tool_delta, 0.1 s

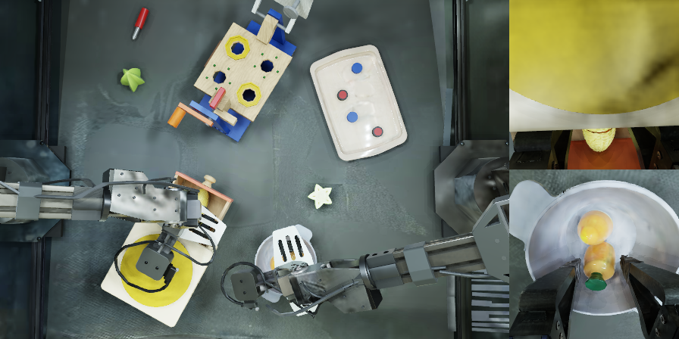R 77 827 -129, 0 100 0, -26 0 97, 40. L -127 815 -47, -8 98 -16, -90 0 45, 37. Camera 856, 0 100 6, 100 0 0

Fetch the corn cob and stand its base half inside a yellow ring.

R501500499500501499505 L504500502499501501501
